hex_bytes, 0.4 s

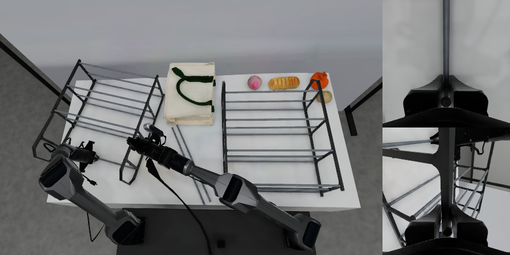R -315 905 316, -77 48 42, -47 -87 13, 15. L -546 1069 300, 10 98 17, -27 19 -94, 7. Camera 1084, -7 92 38, 100 8 0

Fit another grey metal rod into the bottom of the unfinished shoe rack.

8007FE7FC8098007FFFFF7F48017FA800800800FFF
